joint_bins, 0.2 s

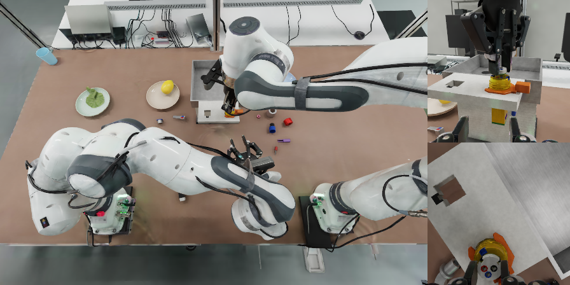R joints 23 5 32 -109 -4 115 -2, 336 -49 301, 0 -1 -100, 87 -49 0, 25. L joints -64 47 -45 -91 92 60 -136, 205 -72 270, 95 27 -17, 27 -96 0, 42. Camera -54 20 937, 35 1 -94, -1 -100 -1

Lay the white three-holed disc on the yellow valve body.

128 128 128 128 128 128 128 0 128 128 128 128 128 128 128 127
